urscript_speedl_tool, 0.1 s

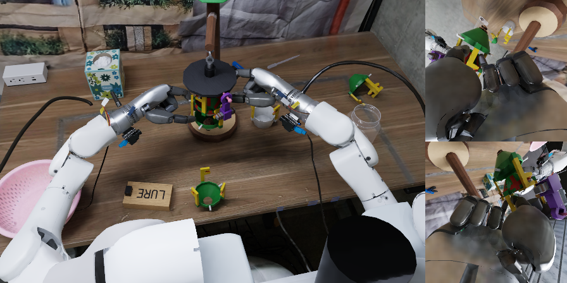R 35 667 687, -87 49 2, -2 1 -100, 8, tips -70 -145 230, -69 -162 229, -35 -137 137, -14 -139 133, 0 -145 126. L -46 723 669, 85 50 -12, 15 -2 99, 24, tips -79 142 215, -77 174 214, -43 145 119, -22 148 118, -5 154 112. Camera 968, 0 78 62, 100 0 0

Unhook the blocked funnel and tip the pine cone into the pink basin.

speedl(in_tool([0.000, 0.000, 0.000, 0.00, 0.00, 0.00]), a=5) # right
rq_move(255) # right
set_thumb([0.000, 0.000, 0.000]) # right
set_index([0.000, 0.000, 0.000]) # right
set_middle([0.000, 0.000, 0.000]) # right
set_ring([0.000, 0.000, 0.000]) # right
set_little([0.000, 0.000, 0.000]) # right
speedl(in_tool([0.000, 0.000, 0.000, 0.00, 0.00, 0.00]), a=5) # left
rq_move(194) # left
set_thumb([0.000, 0.000, 0.000]) # left
set_index([0.000, 0.000, 0.000]) # left
set_middle([0.000, 0.000, 0.000]) # left
set_ring([0.000, 0.000, 0.000]) # left
set_little([0.000, 0.000, 0.000]) # left
